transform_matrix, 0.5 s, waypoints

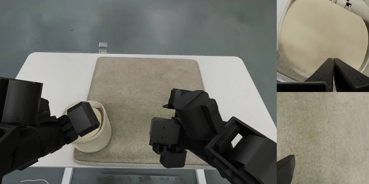R 279 -12 168, 58 36 -73, 80 -8 59, 70. L 221 225 198, 50 -8 -86, 44 -83 34, 1. Camera 98 58 576, 55 2 -83, 7 -100 2
right matrix: -0.157 0.801 0.577 0.279 0.929 -0.079 0.362 -0.012 0.336 0.593 -0.732 0.168; gripper: 0.070
left matrix: 0.740 0.444 0.504 0.221 0.552 -0.831 -0.078 0.225 0.384 0.336 -0.860 0.198; gripper: 0.001

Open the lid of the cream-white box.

right matrix: -0.112 0.814 0.570 0.276 0.932 -0.112 0.344 -0.029 0.344 0.570 -0.746 0.169
left matrix: 0.739 0.447 0.504 0.224 0.554 -0.829 -0.077 0.223 0.383 0.336 -0.860 0.181; gripper: 0.000
